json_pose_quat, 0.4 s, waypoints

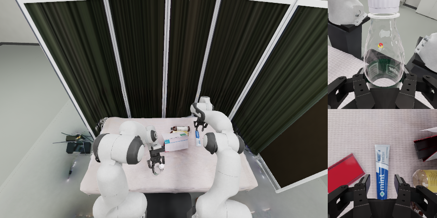R 652 -281 121, -37 0 -93, -1 100 1, 44. L 255 87 132, -80 -25 -54, -42 88 22, 54. Camera -111 48 1163, 70 2 -72, 4 -100 2
{"right": {"position": [0.652, -0.281, 0.121], "rotation": [0.189, 0.007, -0.982, -0.002], "gripper": 0.044}, "left": {"position": [0.255, 0.087, 0.132], "rotation": [0.479, 0.245, -0.843, 0.011], "gripper": 0.054}}

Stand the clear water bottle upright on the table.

{"left": {"position": [0.264, 0.084, 0.117], "rotation": [0.555, 0.081, -0.827, 0.049], "gripper": 0.014}}
